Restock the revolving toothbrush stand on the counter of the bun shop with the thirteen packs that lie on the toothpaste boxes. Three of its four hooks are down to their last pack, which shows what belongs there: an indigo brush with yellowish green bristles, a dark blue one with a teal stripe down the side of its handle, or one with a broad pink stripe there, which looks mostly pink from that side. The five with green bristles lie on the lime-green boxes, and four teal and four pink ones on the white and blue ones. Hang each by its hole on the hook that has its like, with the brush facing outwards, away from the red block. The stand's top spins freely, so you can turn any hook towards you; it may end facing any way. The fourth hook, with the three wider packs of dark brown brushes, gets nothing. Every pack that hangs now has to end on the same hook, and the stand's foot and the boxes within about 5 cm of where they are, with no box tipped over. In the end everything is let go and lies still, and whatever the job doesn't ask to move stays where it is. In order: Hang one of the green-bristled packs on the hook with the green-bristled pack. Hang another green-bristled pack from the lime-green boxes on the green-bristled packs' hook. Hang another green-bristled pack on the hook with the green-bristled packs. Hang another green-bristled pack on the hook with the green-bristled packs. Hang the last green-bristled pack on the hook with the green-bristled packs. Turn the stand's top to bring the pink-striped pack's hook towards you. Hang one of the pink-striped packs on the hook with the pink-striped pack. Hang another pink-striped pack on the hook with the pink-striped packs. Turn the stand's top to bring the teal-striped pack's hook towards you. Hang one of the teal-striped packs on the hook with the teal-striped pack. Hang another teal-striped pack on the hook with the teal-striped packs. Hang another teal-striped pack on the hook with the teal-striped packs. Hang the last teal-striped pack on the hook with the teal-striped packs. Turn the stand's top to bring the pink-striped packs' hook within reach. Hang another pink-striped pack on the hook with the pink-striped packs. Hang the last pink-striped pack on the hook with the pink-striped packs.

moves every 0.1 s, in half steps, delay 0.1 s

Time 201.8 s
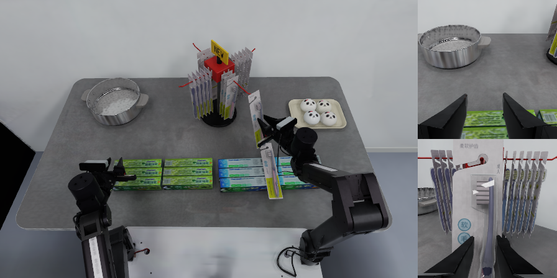C556 R541677395439504579579499561021 L420678356501538593600499499033

R489502511
R478502522
R477504525
R484502524
R485508526
R483512528
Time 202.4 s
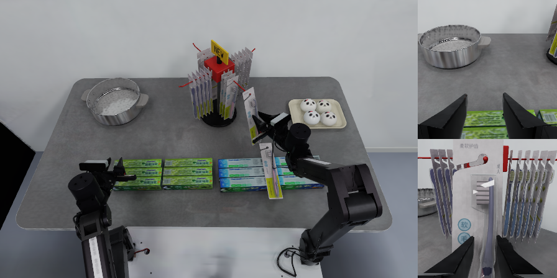C556 R537678400438504578578499562021 L420678356501538593600499499033

R478512532
R474504537
R473500541
R474502539
R476510538506504507490
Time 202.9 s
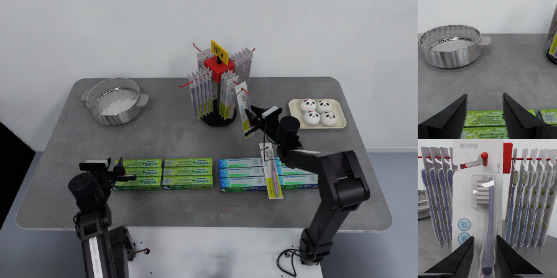C556 R530678408438503578578498562021 L420678356501538593600499499033

R478514532514502512490
R483512528518502514490
R491502516513502510490
R493500512510502508490
R492502514510502508490
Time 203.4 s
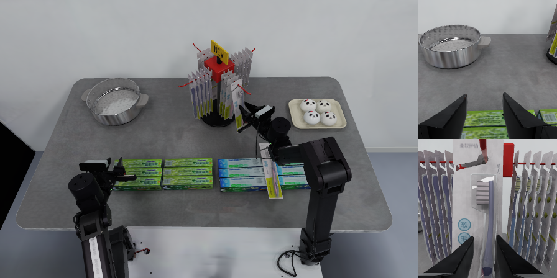C556 R526680415438490578579498562021 L420678356501538593600499499033

R492504514510502508490
R493504512510502508490
R493502512510502508490
R493504512508502507490
R496504511507502505490
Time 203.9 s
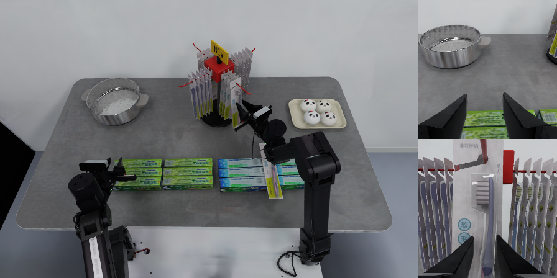C556 R523681418439480577579498562021 L420678356501538593600499499033

R499504508
R500506504
R501506503
R502508501
R502508501
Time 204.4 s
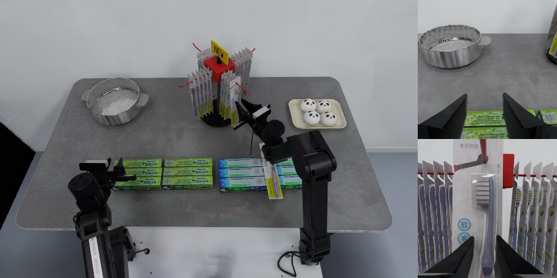C556 R523680419440477576579497561021 L420678356501538593600499499033

R501508503
R499506502
R500506500
hold
hold
hold
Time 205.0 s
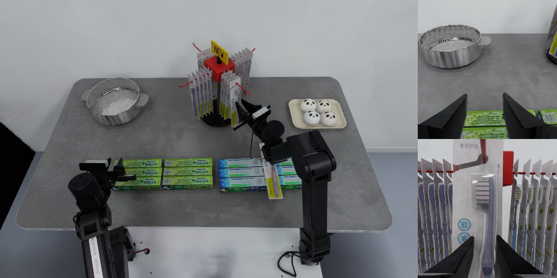C556 R523681419440477577579498561021 L420678356501538593600499499033

hold
R500502500500500500514
R500502500500500500509
R500500500500500500507
hold
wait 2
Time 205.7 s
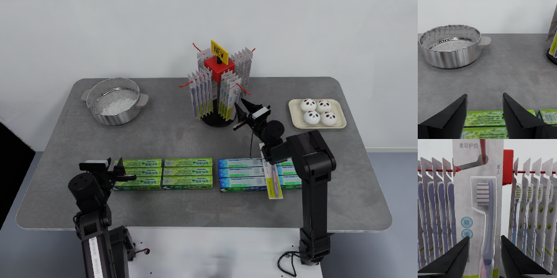C556 R523681419440477577579498561029 L420678356501538593600499499033

R518500477496502500500
R536502452490504498500
R531492461494502498500
R519492480485506494500
R509506484470508488500
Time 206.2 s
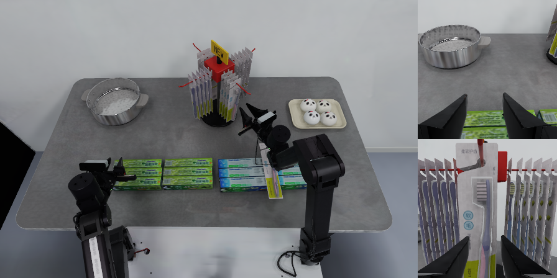C556 R528682412442483579581500559029 L420678356501538593600499499033

R509508484463512485500
R509516484461512484500
R510520485459514484500
R511520483459514484500
R512516481461512484500
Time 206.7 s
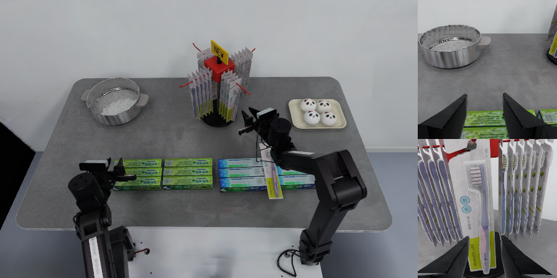C556 R530683409449512585586508550029 L420678356501538593600499499033

R515516478460512486500
R518518471460512486500
R519518464461512484500
R523518458461512484500
R526518452460514486500
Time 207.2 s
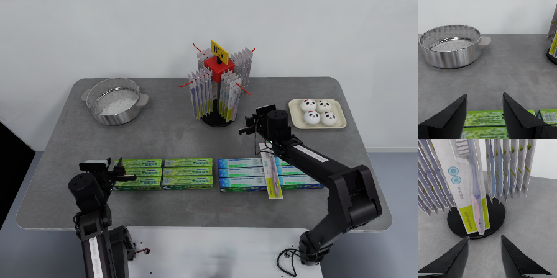C556 R534687403461544581592511539029 L420678356501538593600499499033

R530520445460514486500
R532522442462514487500
R536522437462514487500
R536522431462512487500
R525512454475508492500
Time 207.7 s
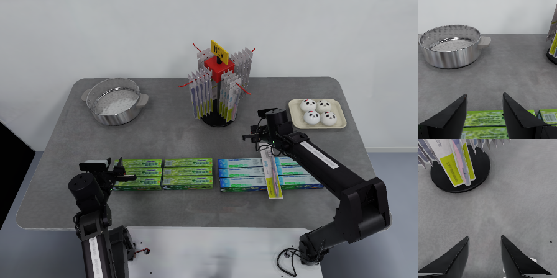C556 R541692390475571566596510525029 L420678356501538593600499499033

R525512454480508492500
R530512445476510490500
R526508450480508492500
R528512446477508493500
R529512445479508494500
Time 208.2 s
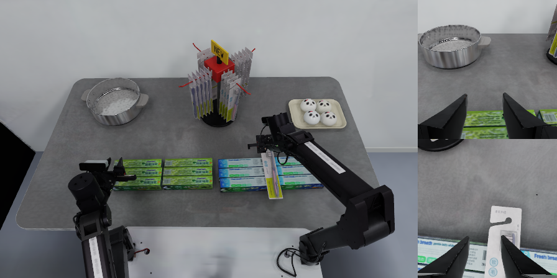C556 R547697378485584552598507517029 L420678356501538593600499499033

R530512445480508492500
R523506464487506495500
R519512475489506496500
R516514481493504497500
R514516482493504497500
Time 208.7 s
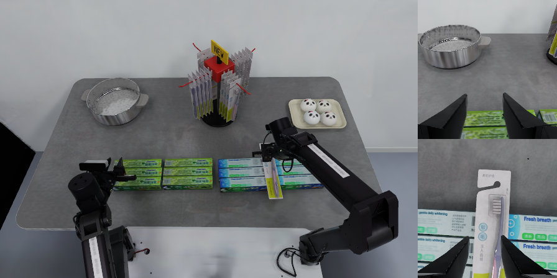C556 R552701368491591540599505512029 L420678356501538593600499499033

R512512486494504498500
R511506489
R510506491496502499500
R507504492
R508506490496502499500
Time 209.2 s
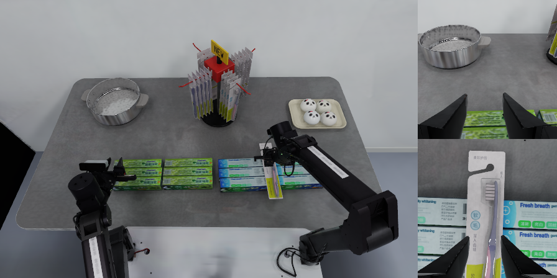C556 R554704365493593536599504510029 L420678356501538593600499499033

R508506490
R506502496
R503496499
R501492503
R501492503
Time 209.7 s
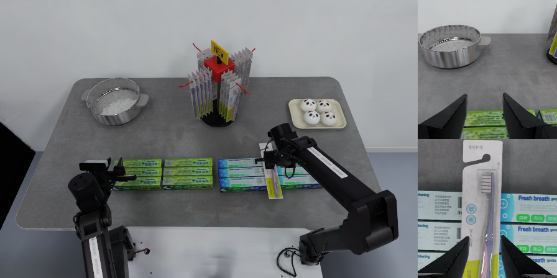C556 R555706364494594533600503509029 L420678356501538593600499499033

R501492503
R501494503
R500494500
hold
hold
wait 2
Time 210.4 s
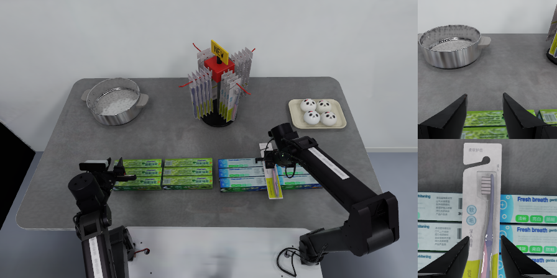C556 R555705364494594534600503509029 L420678356501538593600499499033

R500516506499502497500
R500530511
R499536513
R500524511
R499518513
R500518511
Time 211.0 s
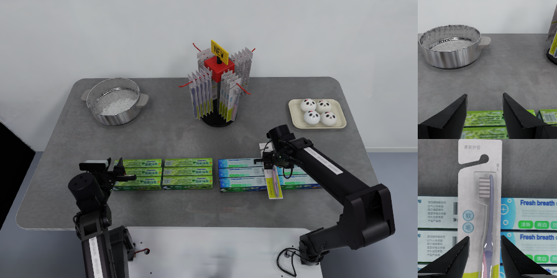C556 R555711366495594534600502508029 L420678356501538593600499499033

R500520506
R500518506
R500516506
R500518506
R499514504
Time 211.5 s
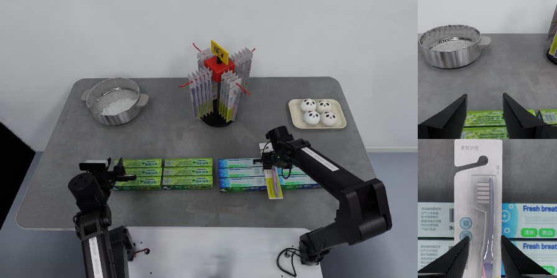C556 R555714367495594534600502507029 L420678356501538593600499499033

R499508504
R499504502
R499504502500498500470
R499502502500498500470
R500504500500498500480
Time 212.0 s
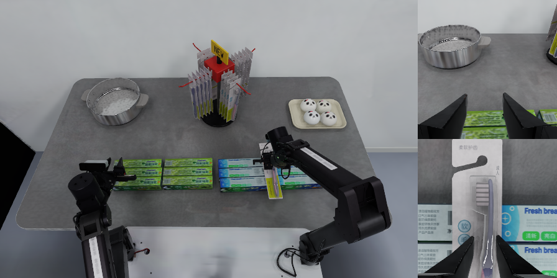C556 R555715368495594534600502507020 L420678356501538593600499499033

R500502500500500500480
R500502500500500500480
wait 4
R498468506506498502490
R494436509513494505490
R491432518525488508490
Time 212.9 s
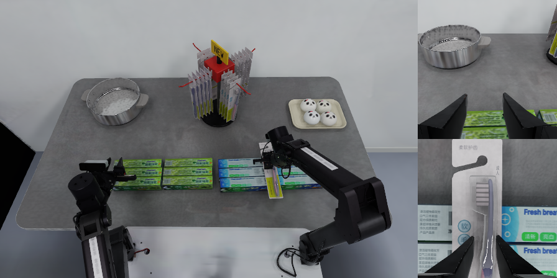C556 R555713368494593536600503508020 L420678356501538593600499499033

R489450523532484511490
R487462527534484511490
R483458532537482515490
R482454534539482516490
R482454534542482514490
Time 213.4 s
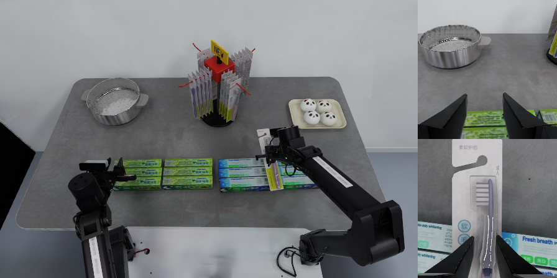C556 R553702373481580556597508521020 L420678356501538593600499499033

R481452536542480514490
R480450535542480514490
R480448533542480514490
R481448531542482514490
R481446531542482514490
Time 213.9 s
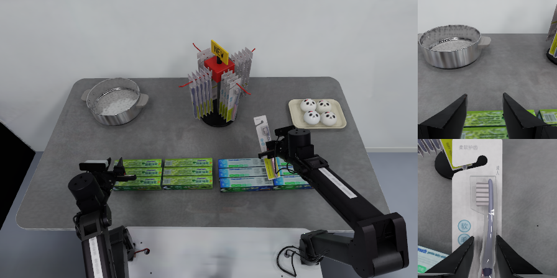C556 R550694380465558574593510536020 L420678356501538593600499499033

R481446531543480515490
R481446531543480515490
R480446529542480514490
R480444529542480514490
R481444527543480515490
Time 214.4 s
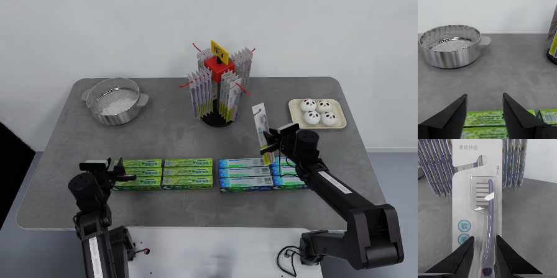C556 R547685387449530581586507551020 L420678356501538593600499499033

R480456524532486511490
R480466522523490507490
R482476519513494505490
R484482513509494504490
R485484511509496504490
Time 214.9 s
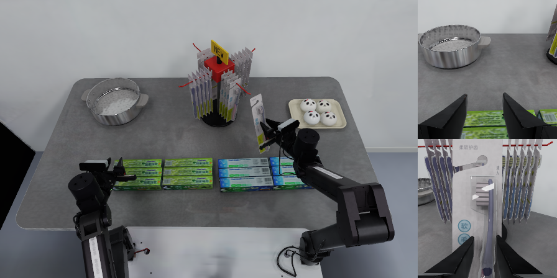C556 R543679393442512580581501559020 L420678356501538593600499499033

R487486510507496503490
R487486510507496503490
R487486512507496505490
R489490506505496504490
R491490501
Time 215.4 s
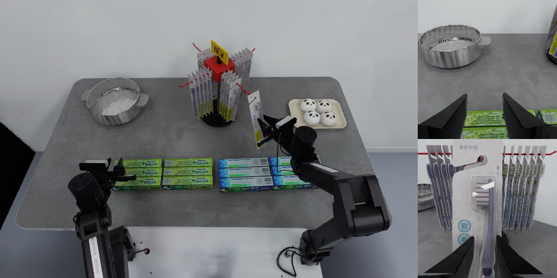C556 R541678396440507580580500560020 L420678356501538593600499499033

R494492500
R494494500
R496494499
R496494499
R496494499
R498496499
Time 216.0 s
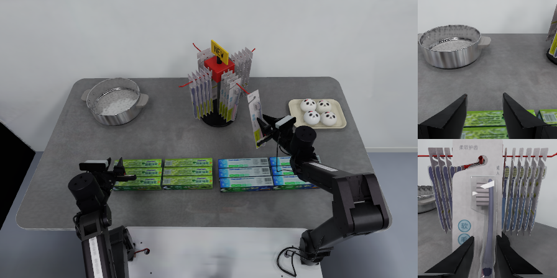C556 R541677396439506579580500561020 L420678356501538593600499499033

hold
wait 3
R493500508
R484500517
R483502521
R487506523
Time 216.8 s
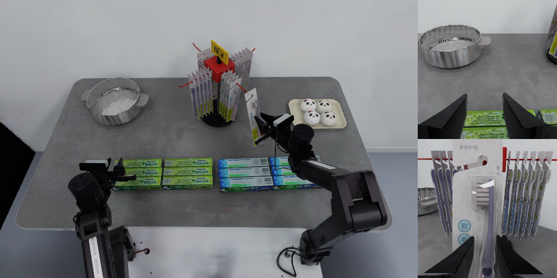C556 R538676397438505578579500562020 L420678356501538593600499499033

R485512526
R482516529
R477512536
R473506541
R474508539510502506490
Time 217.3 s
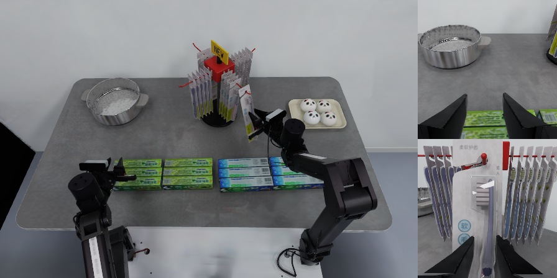C556 R533678404438505578579500562020 L420678356501538593600499499033

R480514533517502511490
R484510528520502514490
R491502516513502510490
R493500512512502509490
R492502514510502508490
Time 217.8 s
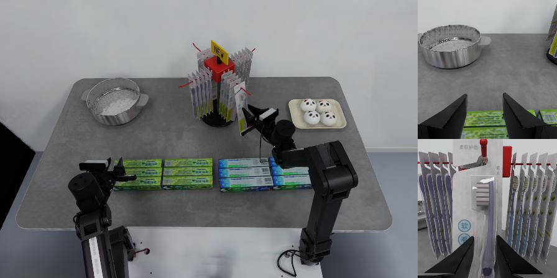C556 R529680411438492578579498562020 L420678356501538593600499499033

R491508516508502507490
R494504515510502508490
R494506515510502508490
R495508513508502507490
R494506510506502507490
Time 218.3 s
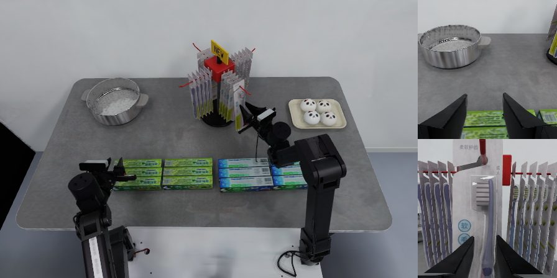C556 R526680414439481577579498562020 L420678356501538593600499499033

R498506506
R501508503
R503510503
R503510503
R503510503
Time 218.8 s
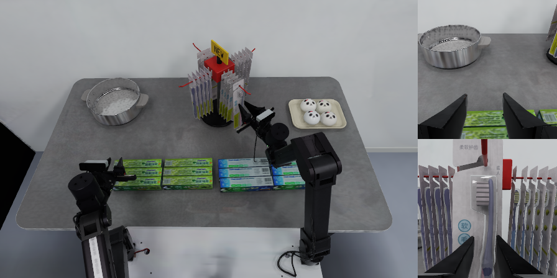C556 R526679415440477576579498561020 L420678356501538593600499499033

R501510503
R501508503
R502504501
hold
hold
